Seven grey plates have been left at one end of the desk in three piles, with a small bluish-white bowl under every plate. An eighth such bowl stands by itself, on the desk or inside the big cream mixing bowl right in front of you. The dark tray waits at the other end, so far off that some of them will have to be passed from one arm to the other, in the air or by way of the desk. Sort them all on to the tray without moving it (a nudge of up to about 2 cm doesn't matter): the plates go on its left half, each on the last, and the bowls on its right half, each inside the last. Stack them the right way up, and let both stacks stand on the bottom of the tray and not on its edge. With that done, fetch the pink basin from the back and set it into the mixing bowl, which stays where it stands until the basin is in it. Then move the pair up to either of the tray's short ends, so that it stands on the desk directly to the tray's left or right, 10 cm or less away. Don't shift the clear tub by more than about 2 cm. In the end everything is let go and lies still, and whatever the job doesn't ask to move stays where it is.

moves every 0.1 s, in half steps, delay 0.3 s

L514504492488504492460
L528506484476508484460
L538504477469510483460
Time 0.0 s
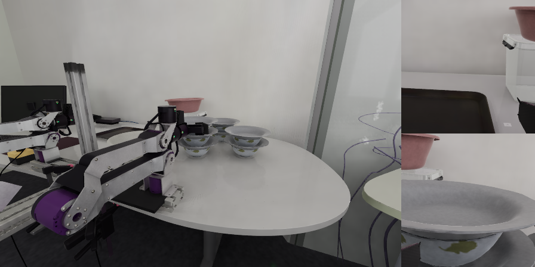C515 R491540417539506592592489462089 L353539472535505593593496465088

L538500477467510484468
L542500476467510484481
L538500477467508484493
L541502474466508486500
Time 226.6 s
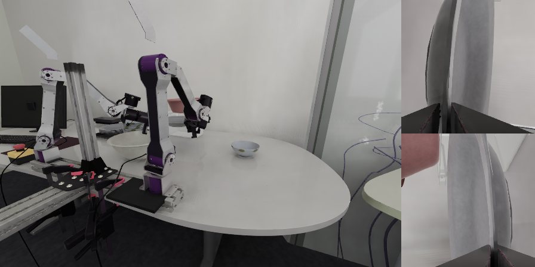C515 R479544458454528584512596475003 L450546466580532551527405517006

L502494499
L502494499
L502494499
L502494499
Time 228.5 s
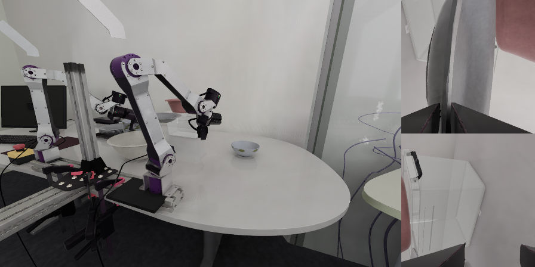C515 R501546442494546589503589454034 L425543479567532567523405522005

R538506497486532504500 L428490530498484501496
R539510499486534504500 L428490530498484501496
R539514499484534504500 L428494530500484500496
R537516500483532507500 L430498529500484500496
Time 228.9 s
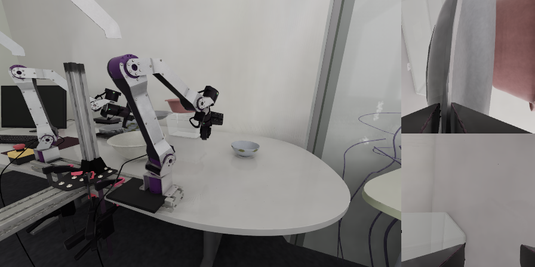C515 R509548440515556582489583445034 L412540485559532574521405524005

R539518501484534509500 L430502534498484501496
R540518503484534509500 L430504536498484501496
R538520503485534511500 L432506539499484503496
R540520503485534511500 L434508539499484503496
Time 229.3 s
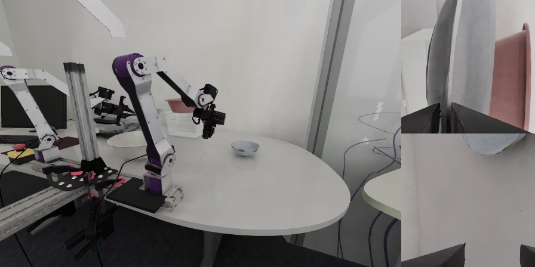C515 R518550439533564570473577442034 L399538491551531580517405526005

R540522503485534511500 L435510541496484502496
R541524504488534512500 L433510541496482502496
R541526504488534514500 L433510541497482503496
R543528504487534514500 L435510542497484503496
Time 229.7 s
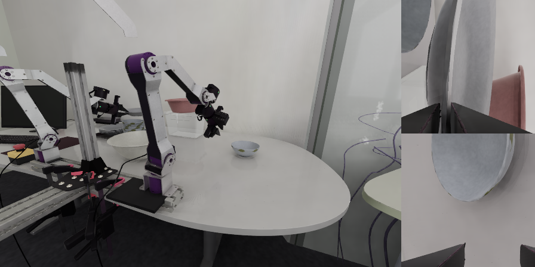C515 R526553438544572553454569444034 L387537499542531585513405528005

R546534507488534514500 L438510543496484502496
R550540510490532513500 L436510544498482501496
R532532504492520508500 L438510543498482501496
R517518499495508504500 L438512543498484501496
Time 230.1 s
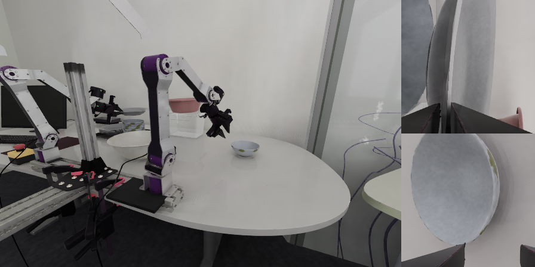C515 R533557439548580537436560453034 L375538507532531589511405530005

R506506498 L438512543496486502496
R506500498 L436512544496484502496
R503502497 L436512544496484502496
R503504497 L438514543496484502496
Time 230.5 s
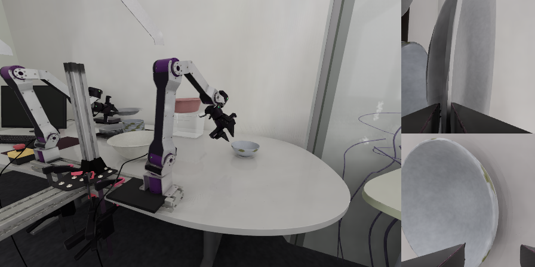C515 R538562440548583528429556458034 L363539515522532592507405531005

R503502497 L439516545498486501496
L438518543498486501496
L435522542496488502496
L437526542496490500496
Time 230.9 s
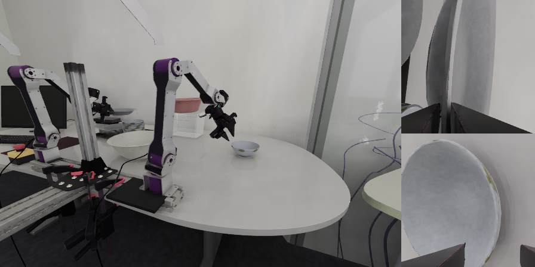C515 R538562440548583528428556458034 L352540522513533594504406533005

L438532539496492500496
L441542536494496500496
L455560521492504501496
L467574510494510500496
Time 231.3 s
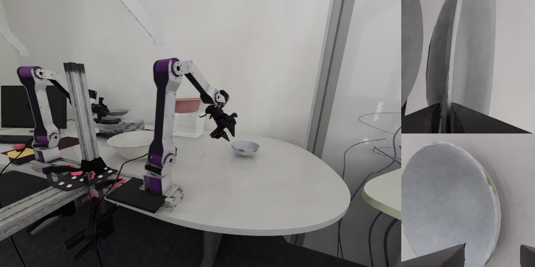C515 R538562440548583528428555458034 L339543531505533594501406533005

L485580500494508500496
L492578492491506499496
L501566491491506499496
L498542494
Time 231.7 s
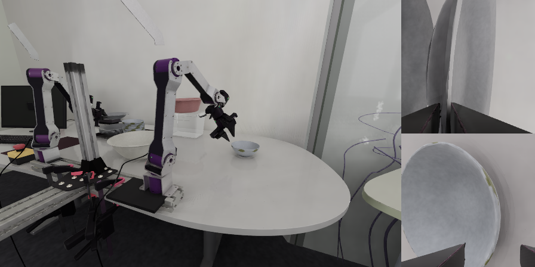C515 R538562440548583528428555458034 L332551535508534594503406534005

L498534496
L501532497
L500534496
L502532495
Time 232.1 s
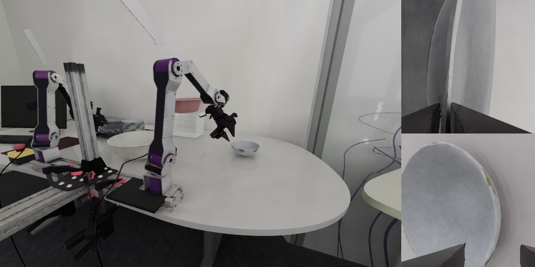C515 R538562440548583528428555458034 L331560534510537593504407537005

L500528496
L501526497
L501526497
L502528495
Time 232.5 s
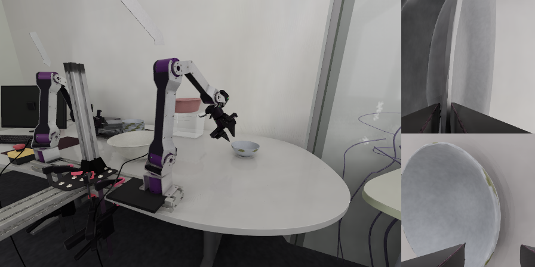C515 R538562440548583528428555458034 L331564534510537592504407537005

L502522495498502501514
L500516496498502501514
L502512495496502500510
L501514493
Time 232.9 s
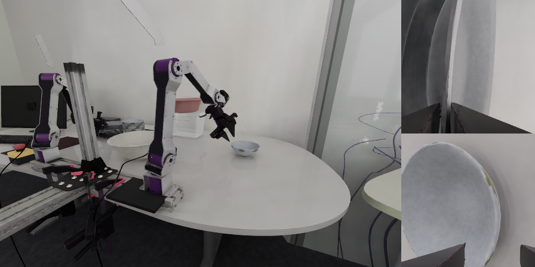C515 R538562440548583528428555458034 L331566534510536593504407536006

L501516493
L500516494
L500514496
L500510496
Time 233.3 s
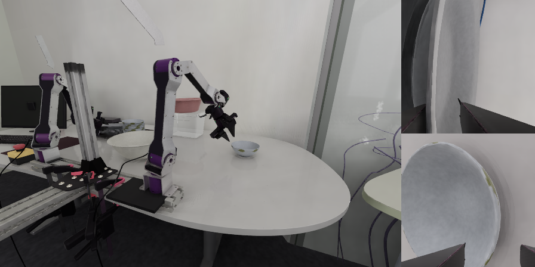C515 R538562440548583528428555458034 L332566534510535593504406535017

L501506497
L499504498
hold
R506516504498500505500
